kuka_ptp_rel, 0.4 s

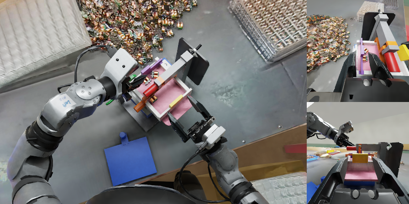R joints -10 -27 38 19 35 -56 20, 267 -60 135, 69 65 33, 68 -73 1, 58. L joints -48 46 -22 -16 -56 61 -3, 351 40 150, 58 -62 -53, -73 -69 0, 28. Camera 107 3 718, 28 0 -96, 2 -100 0

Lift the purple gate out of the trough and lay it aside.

R: PTP_REL {A1 -1.63, A2 0.69, A3 0.07, A4 -0.45, A5 -0.85, A6 1.93, A7 -1.43}
R: GRIP(57.6)
L: PTP_REL {A1 -0.87, A2 -1.91, A3 -1.91, A4 2.46, A5 1.99, A6 -1.48, A7 -0.31}
L: GRIP(27.6)
